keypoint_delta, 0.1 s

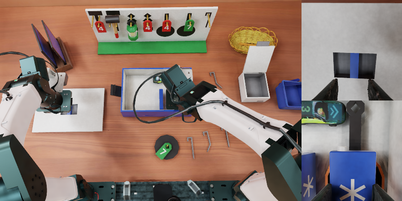R 86 728 252, -4 93 37, 100 3 1, 41. L -309 726 226, -4 99 14, 100 4 3, 34. Camera 795, -1 95 32, 100 1 0

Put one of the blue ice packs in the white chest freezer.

R518450482519482530437483530 L500500500496500500505500500
